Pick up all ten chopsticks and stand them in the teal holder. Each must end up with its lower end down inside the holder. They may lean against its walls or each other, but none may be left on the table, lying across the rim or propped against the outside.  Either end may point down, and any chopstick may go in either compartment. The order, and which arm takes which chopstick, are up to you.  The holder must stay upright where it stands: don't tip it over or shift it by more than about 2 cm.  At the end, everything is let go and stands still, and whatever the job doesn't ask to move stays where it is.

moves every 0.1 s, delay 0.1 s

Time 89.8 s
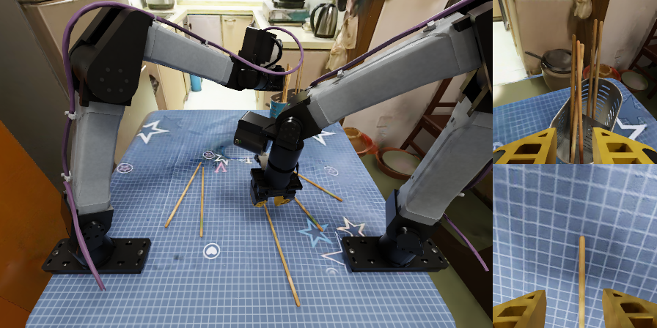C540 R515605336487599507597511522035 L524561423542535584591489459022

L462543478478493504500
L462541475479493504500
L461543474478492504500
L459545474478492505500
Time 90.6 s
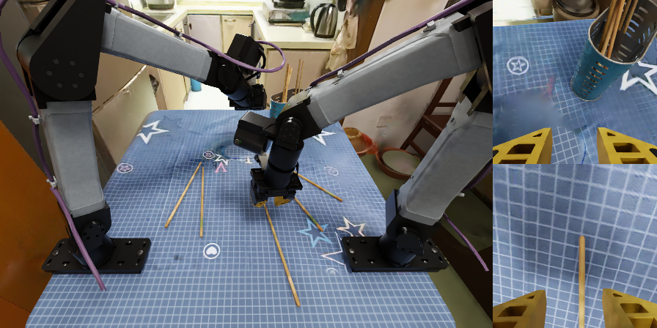C540 R515605336487599507597511522035 L508575405533565568594481473027

L456542467478491505500
L456542467478491506500
L456542465477491506500
L456541463477490507500
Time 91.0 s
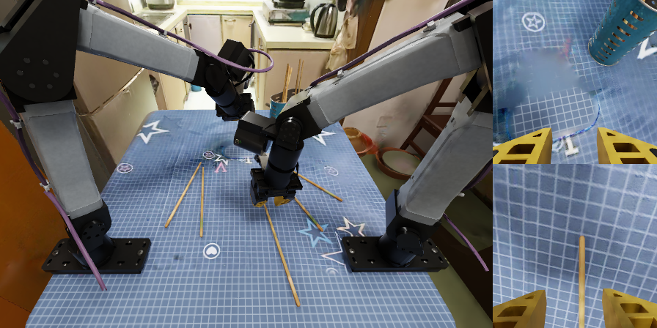C540 R515605336487599507597511522035 L500580397529575560596479480027

L457541463477490507500
L456539461477490507500
L455538459477490507500
L456536460478490508500
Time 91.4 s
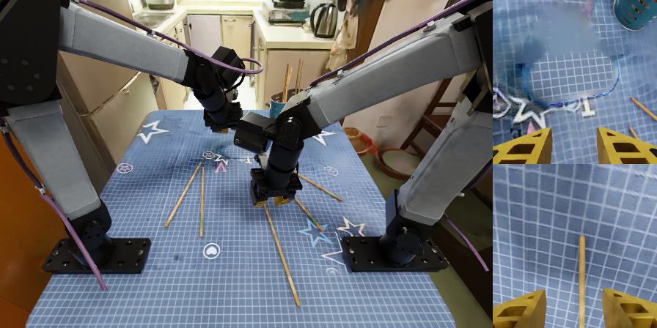C540 R515605336487599507597511522035 L492586388525584548597478488027

L457535458477490508500
L457535457476490509500
L456536456476490510500
L455536454475490510500
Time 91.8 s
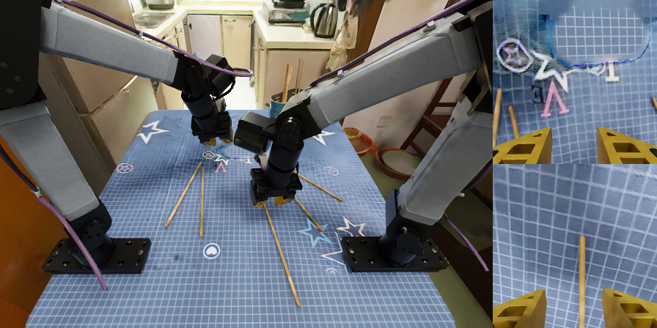C540 R515605336487599507597511522035 L483591377519593533598480498027

L455536452474490510500
L463531460479491509500
L466531463480491510500
L468531465481492510500
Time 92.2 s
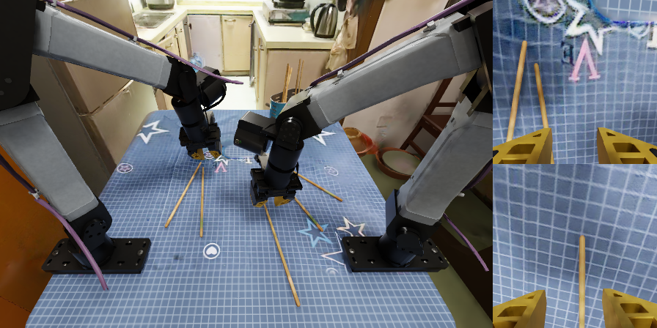C540 R515605336487599507597511522035 L477596370515597520599484505027

L470529469483493509500
L476532478486493508500
L482532485489494506500
L486533490491495506500
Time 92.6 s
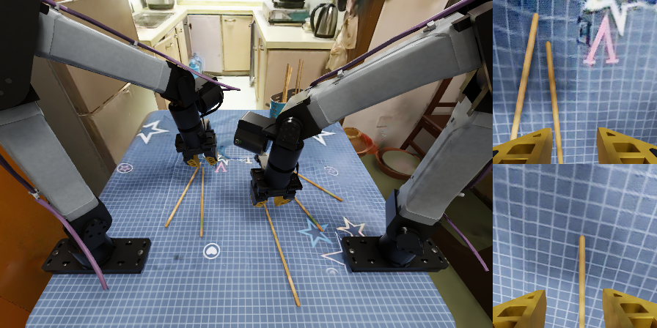C540 R515605336487599507597511522035 L474599366513598514599485509027

L486535492492495506500
L488534494493495505500
L489524496496496505500
L489514497498497505500
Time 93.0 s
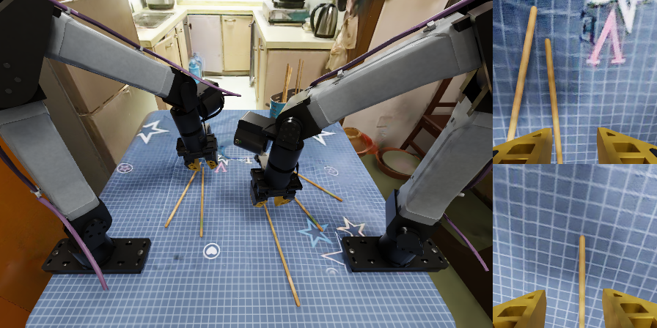C540 R515605336487599507597511522035 L475602366513598512599486509027

L488513496497497505500
L488514495497497505500
L488514495496497505500
L488514495496497505500
L488514495496497505500
L488514495496497505500
L488514495496497505500
L488514495496497505500
L488514495496497505500
L488514495496497505500
L488514495496497505500
L488514495496497505500
L489513495496497505500
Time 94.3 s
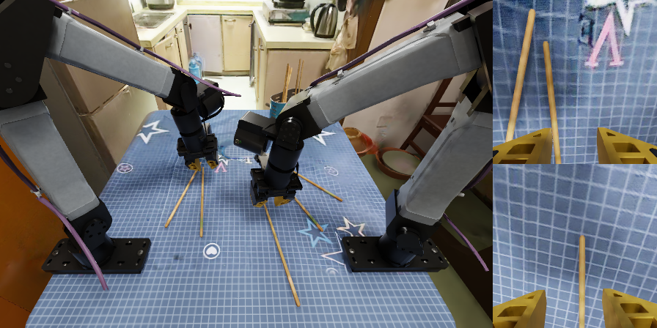C540 R515605336487599507597511522035 L475602366513598512598486510027

L491512495497498504500
L493507497498499503500
L495504498
L495503499
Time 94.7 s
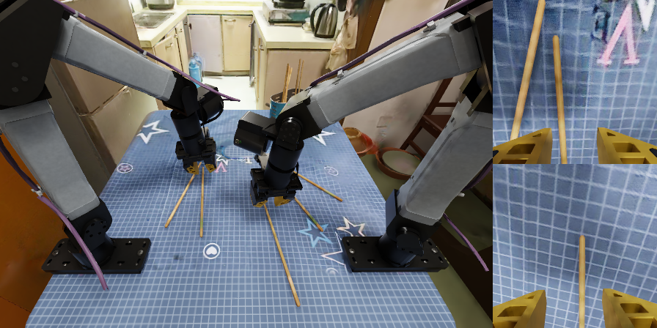C540 R515605336487599507597511522035 L473604365511599510599488511027

L496503498
L496503498
L496503498
L496503498
L496503498
L496503498
L496503499
L497502499
L498502500
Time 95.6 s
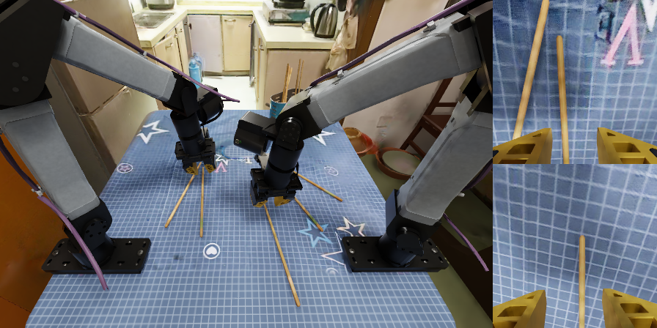C540 R515605336487599507597511522035 L473605365510599510599489512027

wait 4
L500508504498499502500
L501516508496498504500
L502520509495498504500
L506515511496499503500
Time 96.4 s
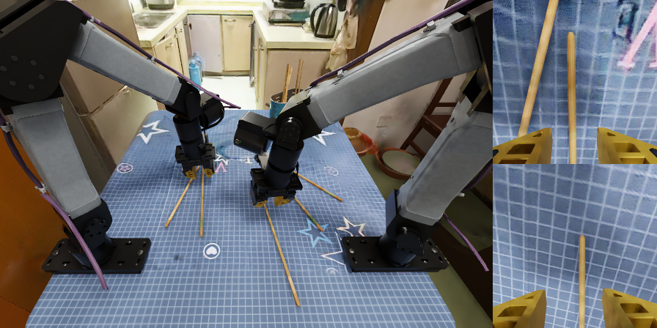C540 R515605336487599507597511522035 L470612364504600502599496514027

L508506512499500501500
L509503512500500500500
L506504508
L505506505499500500500
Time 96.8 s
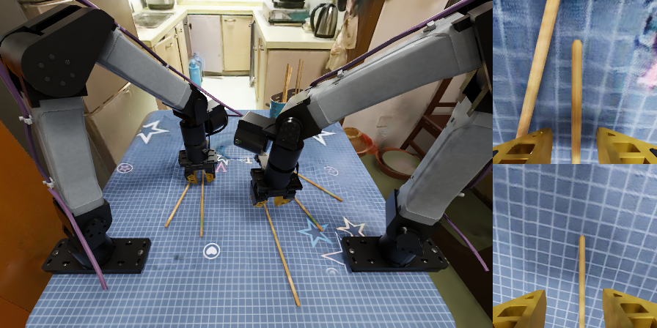C540 R515605336487599507597511522035 L471615365501600499599499514027

L502511501498500502500
L500515497496501503500
L500516497496501503500
L500516496497501502500
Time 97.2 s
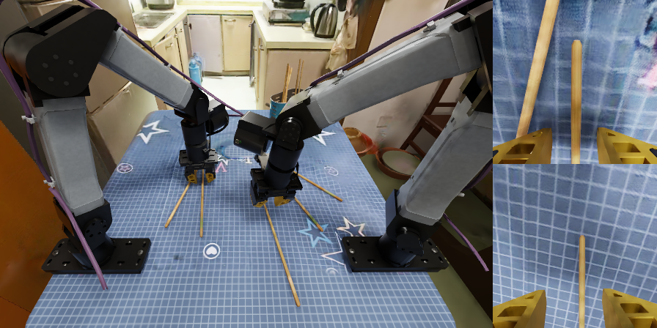C540 R515605336487599507597511522035 L471614365500600498599500514027

L500516496497501502474
L500516495497501502474
L498515495497501503491
L498512494497501503500
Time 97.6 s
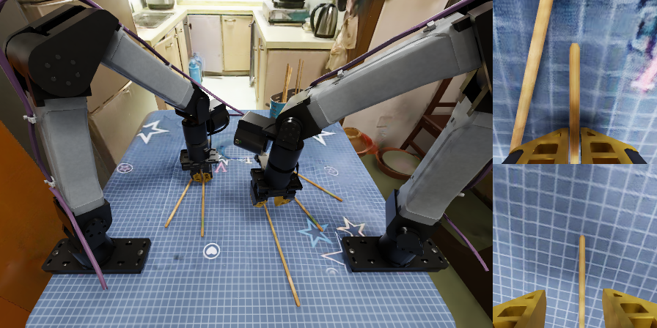C540 R515605336487599507597511522035 L471614365501600498599499514004

L498511494498501502500
L498510495498501502500
L500487497501503502498
L501465499504505501498
L510449513511507499498
L520434526517509496498
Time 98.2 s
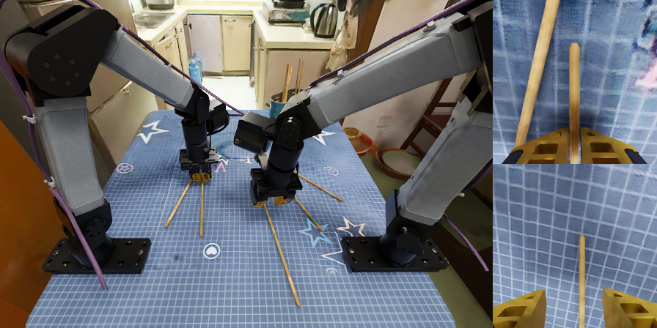C540 R515605336487599507597511522035 L470613365500600499599500514004

L532429538523512493498
L534432539525513493498
L534435537525513494498
L535434538526513493498
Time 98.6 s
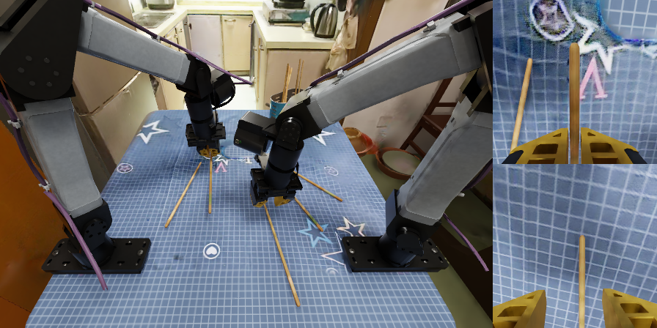C540 R515605336487599507597511522035 L478597377506598519600493507004

L539429542529513492498
L542426544531513491498
L535439534526511492498
L538439536527510491498
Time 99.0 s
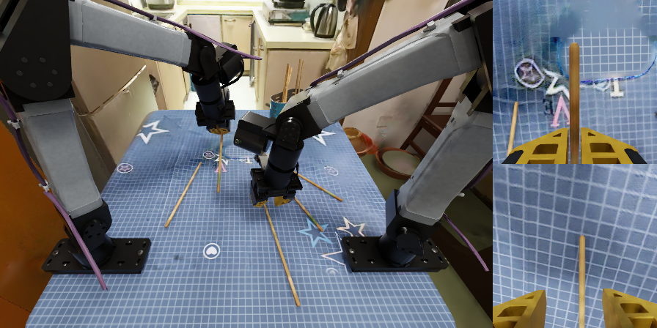C540 R515605336487599507597511522035 L486583388511592537599489496004

L542437540528510490498
L538443535525509491498
L544438539527509490498
L546439540528509491498
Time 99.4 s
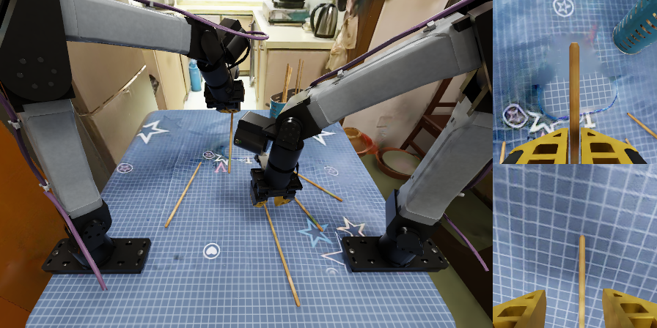C540 R515605336487599507597511522035 L493572397519582553598485488004

L541449532524508493498
L543440534527508491498
L545431536529508491498
L540438531525507491498
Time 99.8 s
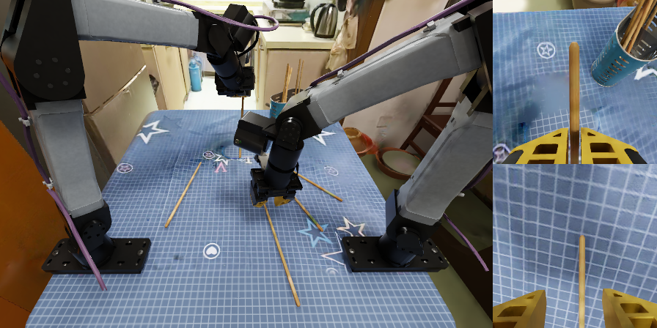C540 R515605336487599507597511522035 L502561407525570567597485479004

L541431530528507491498
L541427529529507491498
L536435524525506492498
L539431525527506492498
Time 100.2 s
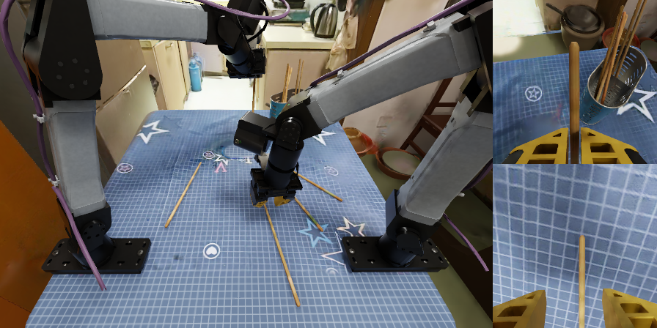C540 R515605336487599507597511522035 L509551415530557576595486473004

L540429526529506492498
L536437520525505493498
L537433520528505492498
L539427521531505492498
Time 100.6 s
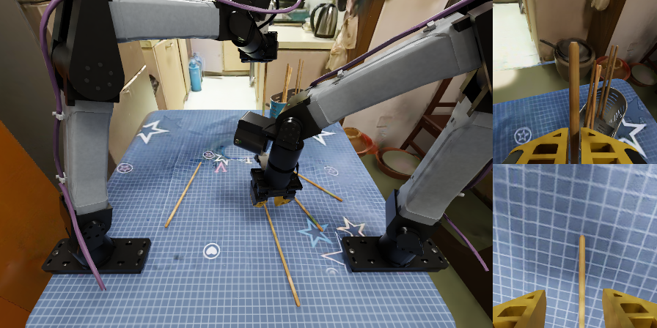C540 R515605336487599507597511522035 L518540423534542584594489467004

L534432517527505491498
L533435515527505491498
L533438513528505492498
L535443512528506492498
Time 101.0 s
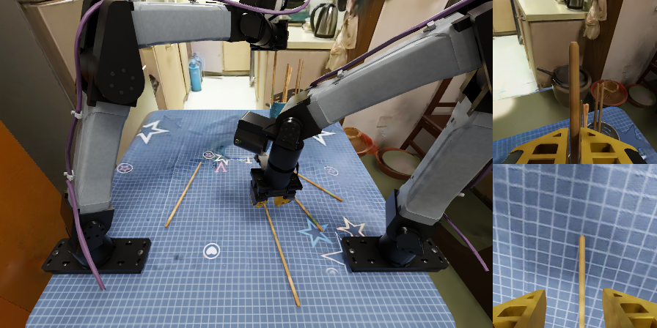C540 R515605336487599507597511522035 L525531431537524589593493463004

L535452508527507493498
L527466501520506494498
L521470497516506495498
L517471493513505494498
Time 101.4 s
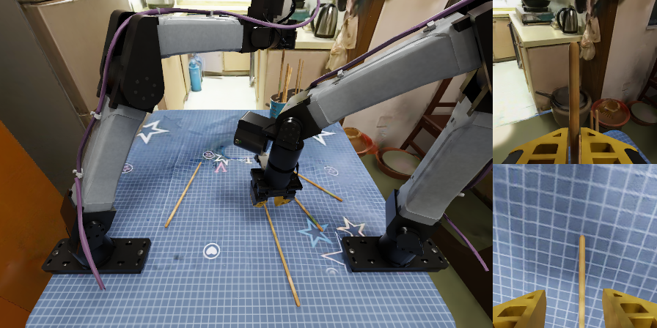C540 R515605336487599507597511522035 L531531436539514591592498461004

L515474492511505495498
L515480491509505495498
L510481491506505497498
L505479490504504498498
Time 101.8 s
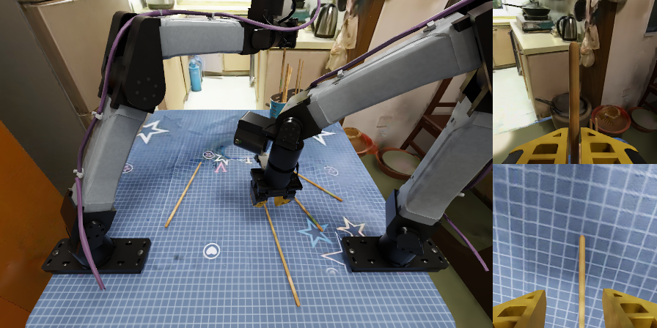C540 R515605336487599507597511522035 L531529436540511591592498460004

L505476490504504498498
L505477490504504498498
L506475490505504498498
L506474490505504497498
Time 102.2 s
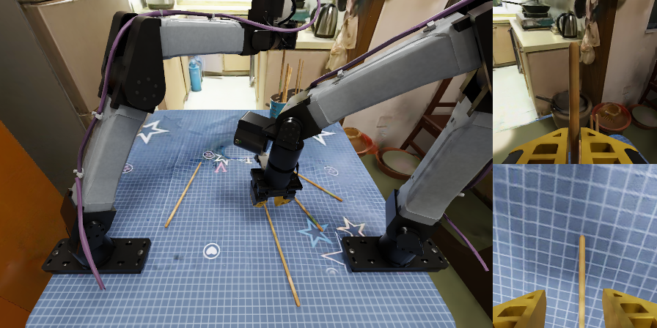C540 R515605336487599507597511522035 L531530436539512591592499460004

L506473491506504497498
L506473491506504497498
L506473490506504497498
L506473490506504497498
L506473491506504497498
L506473491506504497498
L506473490506504497498
L506473490506504497498
L506473491506504497498
L500500500500500500498
hold
L502499498
L503496498
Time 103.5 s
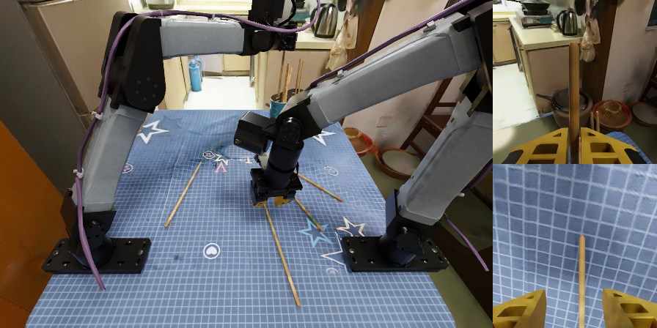C540 R515605336487599507597511522035 L531531436539514591592500460004

L505488495503502498498
L508474490506504496498
L509468488508505495498
L509468488508505495498
L507468490508504495498
L506468490508504495498
L506468490507504495498
L507468490507504495498
L507468490508504495498
L507468490508504495498
L507468490507504495498
L507469490507504495498
L507468490508504495498
L507468490508504495498
L506468490508504495498
L506468490507504495498
L507469490507504495498
L500500500500500500498
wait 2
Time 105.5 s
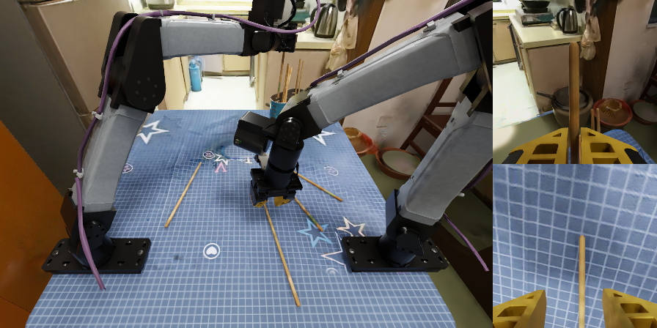C540 R515605336487599507597511522035 L531533436539515591592500460004

L503496498
L503494498
L503494498
L512500500
L520506501502500497498
R497508501498500497500 L524519501502501495498
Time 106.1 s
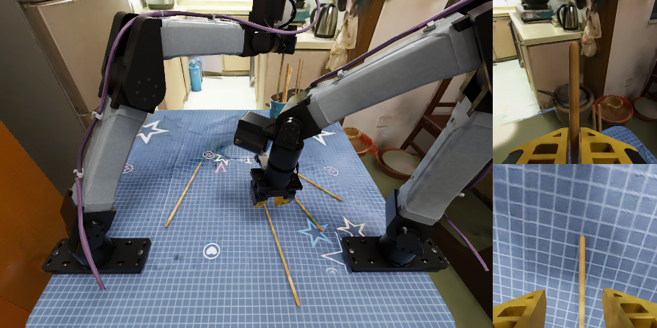C540 R515605336487599507597511522035 L531535436538517591592501461004

R494516502497500494500 L524524499504503493498
R494520502496500492500 L520511491506506490498
R492516502497500494500 L515499486508507487498
R492509502499500497500 L513499487508507487498
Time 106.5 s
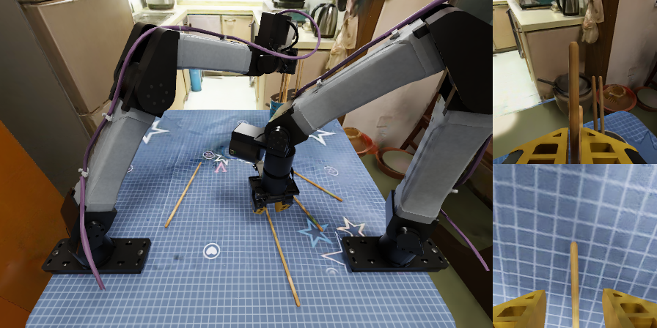C540 R515612336497600502598503522035 L533553437537522590592502462004

R494507501499500498500 L511498488509507487498
R494504501 L512485490510507486498
R494503502500500499500 L512487492509506487498
R494503502500500499500 L511491495508506488498
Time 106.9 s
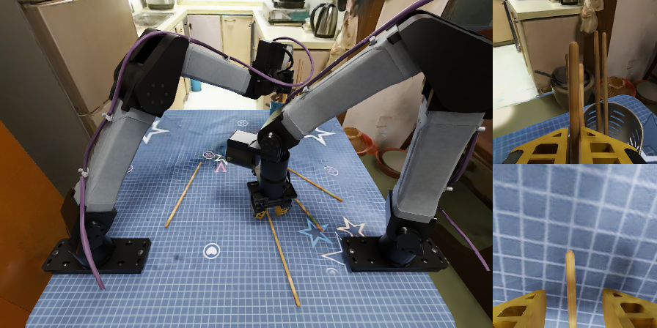C540 R516615335500600501598500522035 L532563436538523590592500460004

R495505501 L510499496507506490498
R499509500499500498500 L509503497506506491498
R503513499498500496500 L510504498506505491498
R503513499498500496500 L510497498505505492518
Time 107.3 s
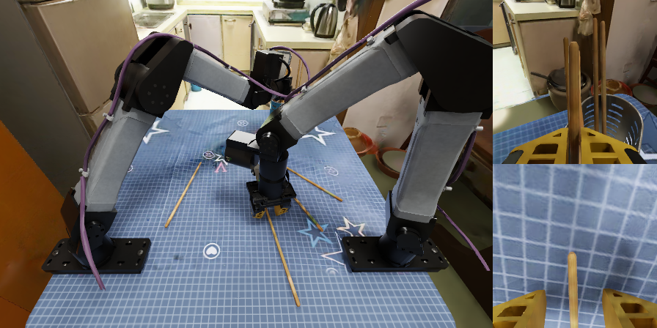C540 R516615336501600501598499522035 L532567435540519589591498459004

R504513498498500496500 L510495498504505493518
R505514498498500496465 L510495498504505494512
R505514498498501496465 L509491498504504494500
R507514498498500495486 L503479490503504495500
